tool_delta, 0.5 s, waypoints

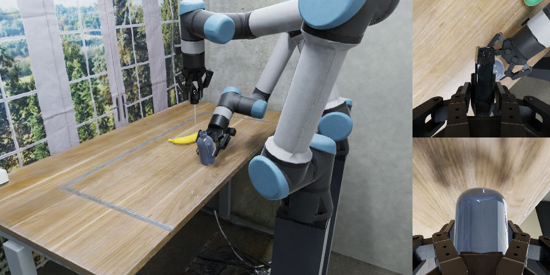R 0 483 1103, -37 64 -67, 85 -5 -52, 59. L -42 247 1066, 0 98 21, 95 -7 31, 30. Camera 541, 0 36 93, 100 0 0

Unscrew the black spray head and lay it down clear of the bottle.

R500483490503526509460 L507461515494514502470
